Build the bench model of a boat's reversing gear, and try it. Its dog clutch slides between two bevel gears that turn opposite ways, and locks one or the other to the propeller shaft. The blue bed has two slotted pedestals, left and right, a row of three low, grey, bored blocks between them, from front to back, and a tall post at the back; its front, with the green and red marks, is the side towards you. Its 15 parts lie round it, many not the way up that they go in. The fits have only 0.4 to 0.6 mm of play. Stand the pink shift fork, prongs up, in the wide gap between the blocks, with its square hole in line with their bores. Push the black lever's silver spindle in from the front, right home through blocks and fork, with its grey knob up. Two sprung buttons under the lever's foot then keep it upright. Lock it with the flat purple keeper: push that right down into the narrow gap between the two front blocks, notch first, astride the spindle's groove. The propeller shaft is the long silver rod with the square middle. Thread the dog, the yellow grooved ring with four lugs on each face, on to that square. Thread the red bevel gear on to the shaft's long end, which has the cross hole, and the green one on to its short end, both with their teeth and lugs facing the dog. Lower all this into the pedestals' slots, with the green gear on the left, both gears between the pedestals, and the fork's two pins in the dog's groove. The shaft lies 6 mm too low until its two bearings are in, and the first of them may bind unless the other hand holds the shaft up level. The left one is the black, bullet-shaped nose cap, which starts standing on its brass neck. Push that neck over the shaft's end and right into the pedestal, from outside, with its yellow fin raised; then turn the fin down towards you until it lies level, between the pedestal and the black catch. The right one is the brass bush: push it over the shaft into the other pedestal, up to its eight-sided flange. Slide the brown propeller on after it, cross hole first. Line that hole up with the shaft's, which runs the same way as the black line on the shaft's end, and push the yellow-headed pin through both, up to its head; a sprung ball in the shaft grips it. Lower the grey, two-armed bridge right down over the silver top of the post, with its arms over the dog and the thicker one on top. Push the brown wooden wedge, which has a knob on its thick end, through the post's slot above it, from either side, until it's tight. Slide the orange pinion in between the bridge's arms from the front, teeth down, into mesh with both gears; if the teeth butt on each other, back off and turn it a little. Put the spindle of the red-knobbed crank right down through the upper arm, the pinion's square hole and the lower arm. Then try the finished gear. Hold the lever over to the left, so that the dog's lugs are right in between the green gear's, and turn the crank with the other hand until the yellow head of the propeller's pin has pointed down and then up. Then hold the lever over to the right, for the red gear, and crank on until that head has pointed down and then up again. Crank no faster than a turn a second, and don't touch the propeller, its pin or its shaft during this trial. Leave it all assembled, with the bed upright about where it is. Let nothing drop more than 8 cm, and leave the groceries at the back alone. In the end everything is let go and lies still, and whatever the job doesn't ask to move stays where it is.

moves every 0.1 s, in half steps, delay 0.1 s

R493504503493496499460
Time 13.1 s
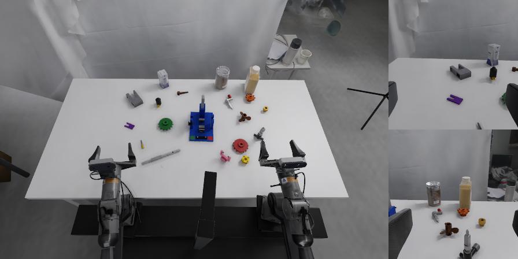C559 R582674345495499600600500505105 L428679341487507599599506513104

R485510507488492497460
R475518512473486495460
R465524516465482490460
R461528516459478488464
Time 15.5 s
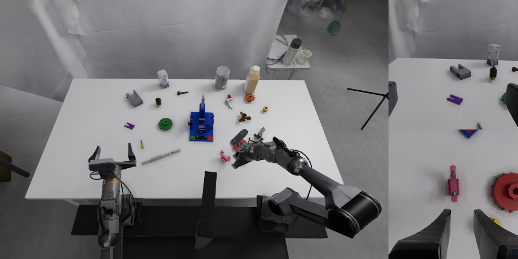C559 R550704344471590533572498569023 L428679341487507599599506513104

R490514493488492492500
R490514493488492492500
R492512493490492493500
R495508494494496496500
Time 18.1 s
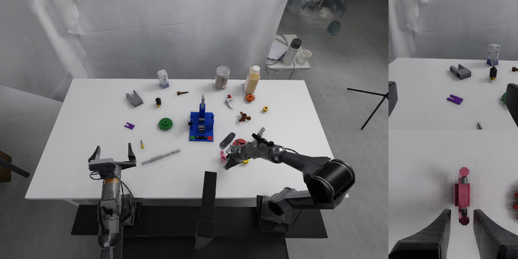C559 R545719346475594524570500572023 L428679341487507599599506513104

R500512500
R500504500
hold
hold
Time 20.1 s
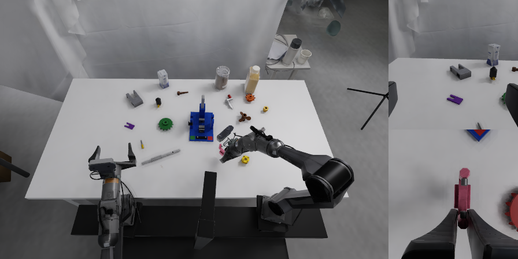C559 R540711353477594524576502565010 L428679341487507599599506513104

R459474563495528498491
R456476567497532497491
R459480563497530497491
R459482565498532496491
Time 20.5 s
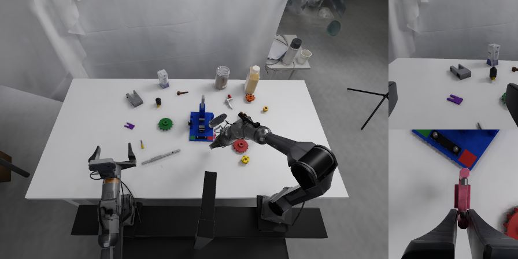C559 R533708362481595524585504553010 L428679341487507599599506513104

R458482568500536496491
R466484560500532496491
R464486561503534497491
R462486566503536497491
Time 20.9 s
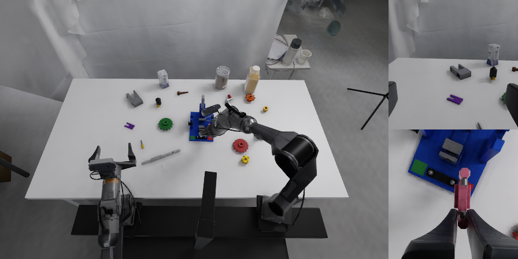C559 R525707372487596526593503536010 L428679341487507599599506513104

R471488551504530498491
R473488547505530497491
R474490545505530497491
R474490545505530497491
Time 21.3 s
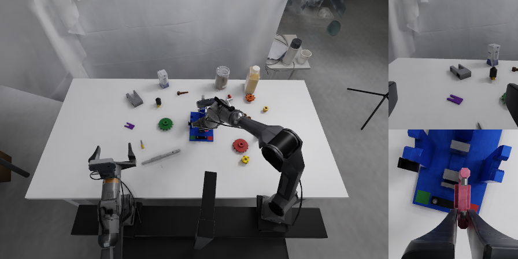C559 R519707381493596529598502520010 L428679341487507599599506513104

R485490534505522497491
R488494527505518497491
R489496525505516497491
R489496525506514499491
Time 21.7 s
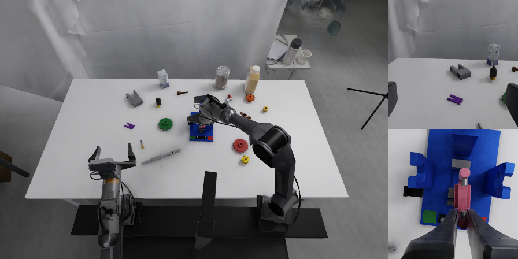C559 R515708386497595531600501506010 L428679341487507599599506513104

R492494521506514499491
R493494519506512499491
R496492515504508498491
R499496512504506498491
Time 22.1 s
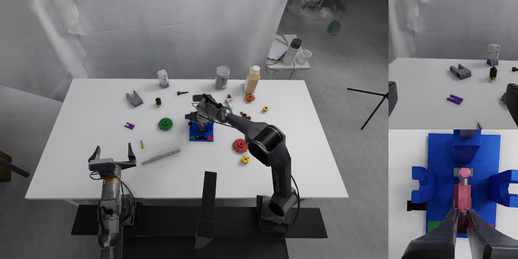C559 R514709388499595532600501500010 L428679341487507599599506513104

R500500509
R501500506
R499496507
R499494507
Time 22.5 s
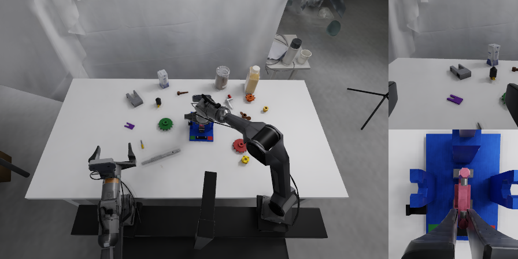C559 R513710389500595532600501498010 L428679341487507599599506513104

R499492507
R499490507
R501490506
R501490506
R499492507
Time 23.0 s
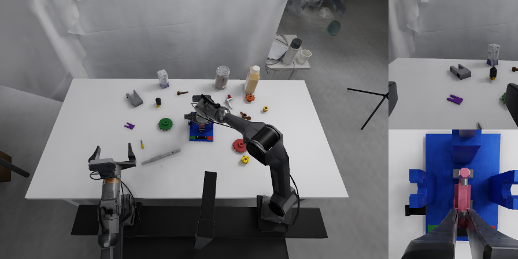C559 R514711389500595532600500498010 L428679341487507599599506513104

R498492505
R497492503
R499496503
hold
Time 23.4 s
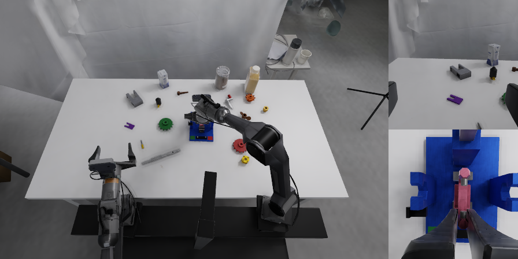C559 R513710390501594534600500498010 L428679341487507599599506513104

hold
R502498504
R505498506
R506498508503498501491
R505500511
R506504508
R509508505
R510508502
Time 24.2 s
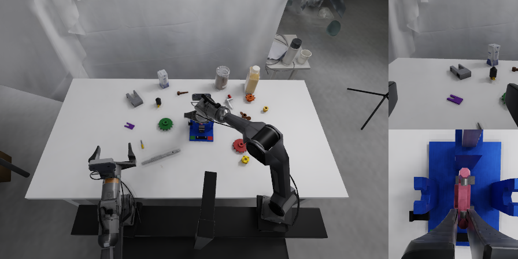C559 R513710391499594535600502499010 L428679341487507599599506513104

R509508500
R510508498
R510508498
R510508498
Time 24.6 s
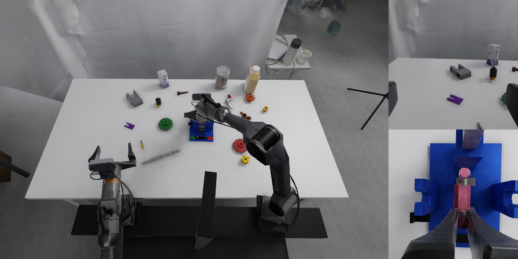C559 R513710391499593535600502499010 L428679341487507599599506513104

R508506498
R504502500
hold
hold
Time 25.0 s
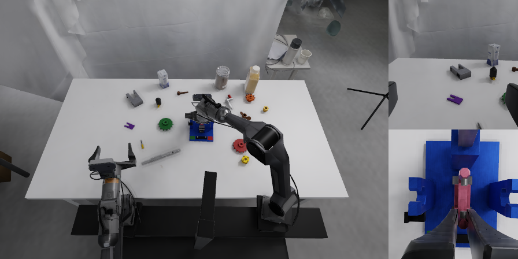C559 R514711391500594535600501499010 L428679341487507599599506513104

hold
R500498500501502502491
R501496502502502504491
R501502502
R500506500
R498510501
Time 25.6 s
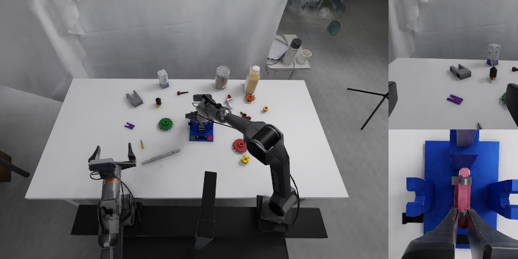C559 R514711391499594535600501499010 L428679341487507599599506513104

R498512501
R498508501500502500491
R499512498
R499516498
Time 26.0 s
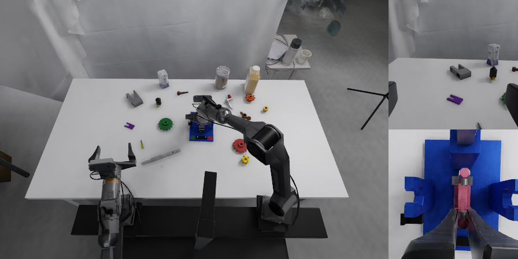C559 R514713391499594535600502499010 L428679341487507599599506513104

R499522498
R497520499
R497522499
R497522497
